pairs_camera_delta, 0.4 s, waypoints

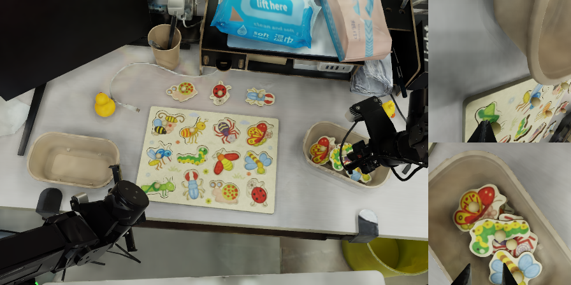R 290 24 838, -31 12 94, 87 -37 33, 20. L -157 108 841, 14 -22 97, -12 -97 -20, 0. Camera 850, 2 -40 -91

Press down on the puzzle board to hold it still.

R: position x=+10 y=-4 z=+2 rotation rx=+3.6 ry=-2.8 rz=-1.9 grip=+2 | L: position x=+0 y=+1 z=+6 rotation rx=+2.4 ry=+0.3 rz=-0.8
